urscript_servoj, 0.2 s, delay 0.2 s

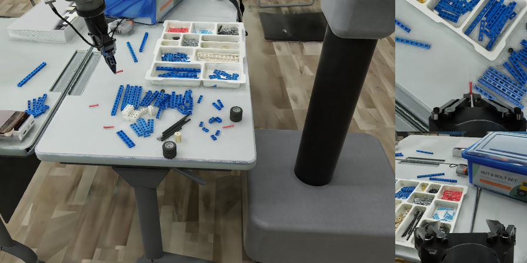R joints -125 68 70 136 31 -27 -25, 290 -334 122, 78 19 -60, 23 -97 -1, 88. L joints 151 81 -88 -41 -25 -28 70, 606 80 51, -13 -10 -99, -60 80 0, 3. Camera 326 934 568, 5 -77 -64, -100 -7 0
servoj([-2.1818, 1.1829, 1.2197, 2.3652, 0.5335, -0.4705, -0.4329]) # right
rq_move(0) # right
servoj([2.6327, 1.4120, -1.5378, -0.7228, -0.4401, -0.4818, 1.2233]) # left
rq_move(247) # left

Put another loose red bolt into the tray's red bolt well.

servoj([2.6218, 1.4191, -1.5326, -0.7336, -0.4221, -0.4620, 1.2106]) # left
rq_move(209) # left
